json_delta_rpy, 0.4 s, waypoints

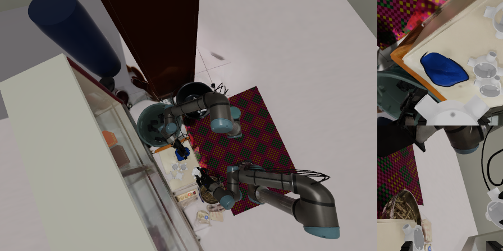R 477 -26 357, -37 88 -30, 19 38 91, 76. L 435 101 425, 38 -62 -69, 60 73 -33, 52. Camera 450 -31 1459, -6 -21 -98, -95 30 -1

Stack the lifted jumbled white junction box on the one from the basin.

{"right": {"position": {"x": 19.3, "y": -94.0, "z": 34.5}, "rotation": {"roll": 31.1, "pitch": 8.9, "yaw": 1.8}, "grip": 0.86}, "left": {"position": {"x": 12.2, "y": -123.9, "z": 7.7}, "rotation": {"roll": -14.7, "pitch": -21.3, "yaw": -12.4}, "grip": 0.13}}
